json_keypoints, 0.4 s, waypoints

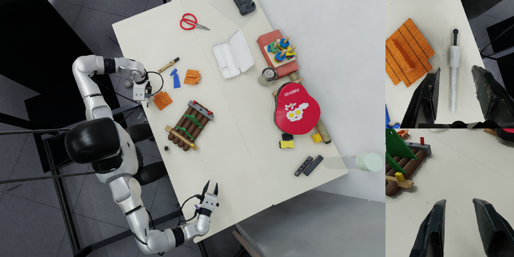R 293 -250 120, 59 71 -37, 77 -64 0, 29. L 160 249 61, -11 -27 -96, -92 39 0, 35. Camera 240 -160 1040, 7 17 -98, 93 -37 0
{"right": {"points": [222.1, -335.3, 165.2, 274.4, -234.1, 120.4, 312.0, -265.3, 120.5]}, "left": {"points": [173.1, 281.2, 175.6, 134.3, 259.9, 60.7, 185.1, 238.2, 60.8]}}

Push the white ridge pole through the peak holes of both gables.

{"right": {"points": [222.1, -335.4, 165.5, 274.1, -234.0, 120.5, 312.2, -265.6, 120.5]}, "left": {"points": [172.6, 273.7, 137.7, 137.6, 252.0, 22.8, 178.5, 233.4, 22.6]}}
